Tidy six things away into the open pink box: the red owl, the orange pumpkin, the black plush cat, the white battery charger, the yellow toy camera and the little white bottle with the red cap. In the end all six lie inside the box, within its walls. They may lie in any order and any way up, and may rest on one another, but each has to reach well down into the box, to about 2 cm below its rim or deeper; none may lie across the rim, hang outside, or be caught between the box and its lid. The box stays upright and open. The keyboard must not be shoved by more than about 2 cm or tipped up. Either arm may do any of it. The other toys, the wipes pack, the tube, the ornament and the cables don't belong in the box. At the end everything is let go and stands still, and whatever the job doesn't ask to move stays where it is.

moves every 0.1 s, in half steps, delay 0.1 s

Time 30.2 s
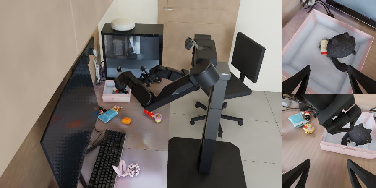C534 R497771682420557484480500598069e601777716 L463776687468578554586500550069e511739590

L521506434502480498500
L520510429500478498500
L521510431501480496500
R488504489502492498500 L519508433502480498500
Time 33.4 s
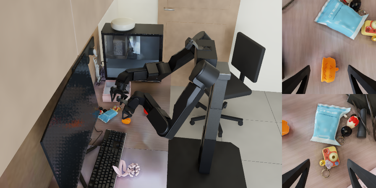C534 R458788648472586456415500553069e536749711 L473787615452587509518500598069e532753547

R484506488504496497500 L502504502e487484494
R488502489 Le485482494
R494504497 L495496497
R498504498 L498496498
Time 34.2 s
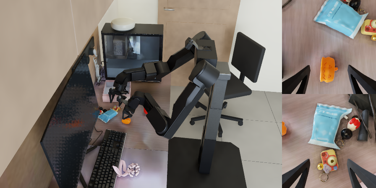C534 R456789647474586457415500552069e534747709 L474788615452587509518500598069e531751546

hold
hold
hold
hold
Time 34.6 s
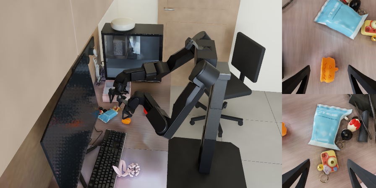C534 R456789646474587457414500552069e533746708 L474788615452587509518500598069e530751546

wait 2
R500500500502500500500
hold
R500514500517498490500
R500528500530500482500
R495536493520500487500
R499544494507500495500
R506552513505502495500
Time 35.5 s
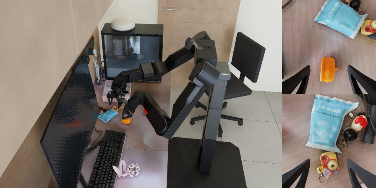C534 R455793644481593469414499551069e529743703 L474788615452587509518500598069e530751546

R508548515503502494500
R507530507501502496478
R506518503501502496478
R506508497500500498489
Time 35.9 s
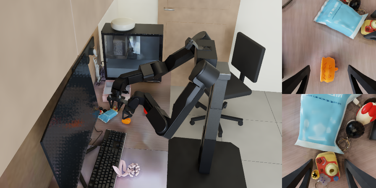C534 R455799647482594471414500552052e528742702 L474788615452587509518500598069e530751546

R506506497
R504506499
R504506499
R504506499500500500460
R504504499500500500460
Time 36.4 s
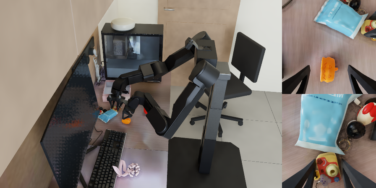C534 R456799646482594471414500552041e528742702 L474788615452587509518500598069e530751546

R502500500500500500465
R502500500500500500466
R502500500500500500466
R500480500
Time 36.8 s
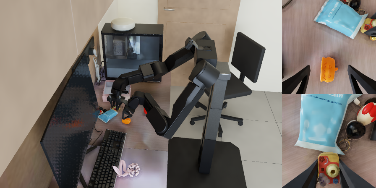C534 R455799646482594471414500552035e528742702 L474788615452587509518500598069e530751546

R500458500
R496436499
R492426503495504505490
R482432533497522505490
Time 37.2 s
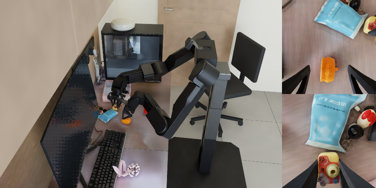C534 R457793645484595473414500551035e528742702 L474788615452587509518500598069e530751546

R472438560497536505490
R483464549496524503490e507496535
R497492525498506500490e503494524
R502502514
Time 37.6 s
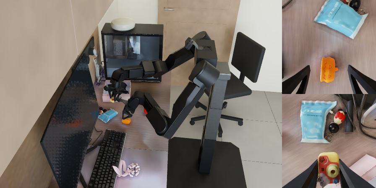C534 R453783651478594474424500565035e530743706 L474788615452587509518500598069e530751546

R499498508
R499498508
R497498508
R499498508
R499500508
R499500506
hold
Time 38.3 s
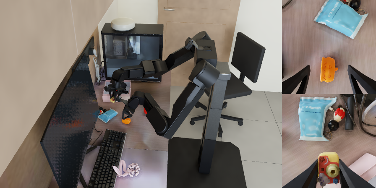C534 R453784652478594474424500565035e530742707 L474788615452587509518500598069e530751546

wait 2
L498514500500502502500
R500500502 L496530501500504502500
R491490525500518500490 L498548498500504498500
R483480549500534500490 L501562492497500494500
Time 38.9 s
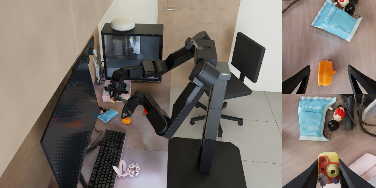C534 R453783653478594475425500566035e530742708 L472788617449585512522499598069e531751546

R476472560498538502490e508496529 L503560490497498494500
R476476562498540502490e506494529 L501550494
R478484560500538502490 L502532498499498496487
R481490551500538502490 L502520500499498496487
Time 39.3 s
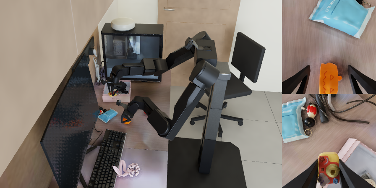C534 R449779665472594481447501585035e531742712 L472796615450586511523500597066e533753546

R479494551502538502490 L502512502499498496460
R477494556500538502490 L502512502499498496460
R478502560500540500490 L500510502500498498460
R476508564500542500490e495486511 L500510502500498498471
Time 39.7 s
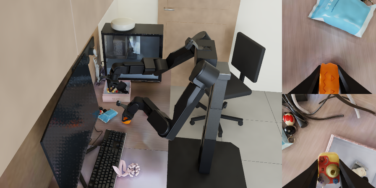C534 R444777675467594490472500596035e532742713 L472797615450586511523500597030e533753546

R480526561500540498490e493488507 L502492500500498498471
R480534563504534497490 L502474498500498498471
R485552538504522497490 L498450502
R492566515502510498490 L499434508501504504490
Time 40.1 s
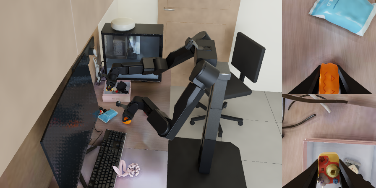C534 R441783686465594499497500600035e531741714 L473796615454588510520500598030e533753547

R500566500 L491440511501506508490
R504560487 L490464503501504508490
R506552483 L499490496
R510552486 L499492496
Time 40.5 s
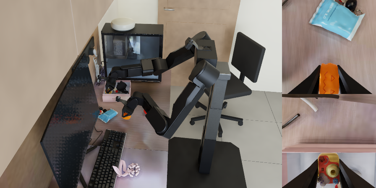C534 R439792690464593501500499600035e531742712 L472789617453587512522499598030e530751547

R508536487 L501492496
R508522485 L501492496
R504512483500500498515 L500494498
R503510481500500498515
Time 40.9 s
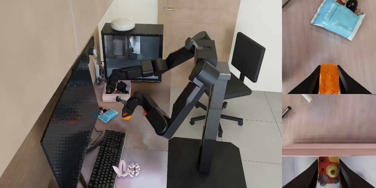C534 R440796691465594502501499600035e531742711 L472789616452587511522500598030e530751546

R503510481498498498514
R504510483
R505510489
R505508495
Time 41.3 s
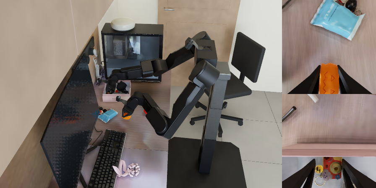C534 R440796689465594501500499600049e531742710 L472788616452587511522500597030e530751546

R504506497
hold
hold
R498468500500500512500
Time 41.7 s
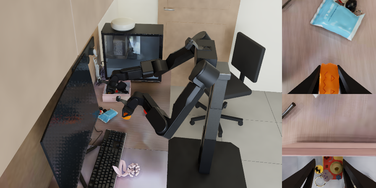C534 R440797688466594500500500600049e532743710 L472788616452587511522500597030e530751546

R498438500501500524500
R496440499499498522500
R494448515500500528500
R495454519501502538500
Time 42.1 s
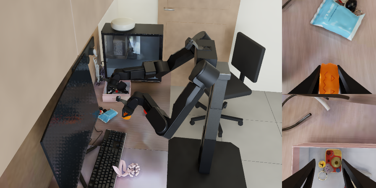C534 R440790685454589500500500600049e535747712 L472788616452587511522500597030e530750546

R504458514502498542500 Le493490495
R505460509501498540500 Le491488495
R522448513501500540500
R542438514500500542500 L498494502
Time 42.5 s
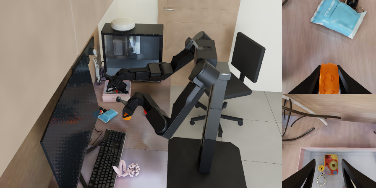C534 R439783686432573500500500600049e544754716 L473789616452587511523500597030e530750546

R565452515500498526522
R575470516501498510522
R567462515501498508512
R570466513501498506500
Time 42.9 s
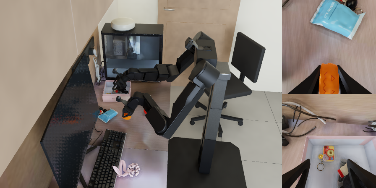C534 R451778687423563500500500600069e556761722 L473789616452587511522500597030e530749546

R573472514503500506500
R577480514e564520525
R574480512e566518523
R574480512
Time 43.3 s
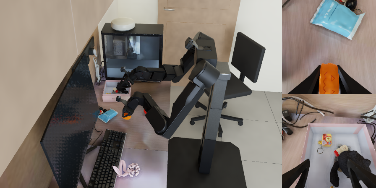C534 R466775689422563500501500600070e567765726 L473789616452587511522500597030e529749546

R575480514
R575480516 Le494490497
R577480514500498502500 Le494490497
R570480513 L498496498
